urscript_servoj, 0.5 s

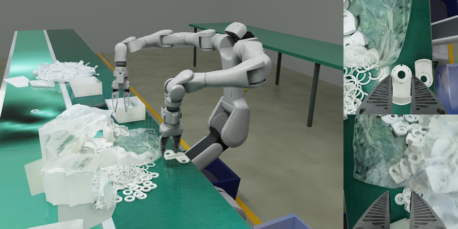R joints 0 -64 -86 -99 23 -47 68, 556 -256 122, 11 25 -96, 96 -28 4, 54. L joints -4 73 101 -119 -21 41 -64, 445 228 58, -1 -23 -97, -100 0 1, 51. Camera 968 1682 810, -33 -88 -34, -94 35 0
servoj([0.0073, -1.1241, -1.5081, -1.7339, 0.3974, -0.8261, 1.1858]) # right
rq_move(140) # right
servoj([-0.0620, 1.2728, 1.7556, -2.0701, -0.3703, 0.7113, -1.1094]) # left
rq_move(148) # left

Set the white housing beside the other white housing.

servoj([-0.0424, -1.0662, -1.5627, -1.5915, 0.3101, -0.6724, 1.1156]) # right
rq_move(141) # right
servoj([-0.0673, 1.2768, 1.7865, -2.0597, -0.3715, 0.6895, -1.0817]) # left
rq_move(170) # left
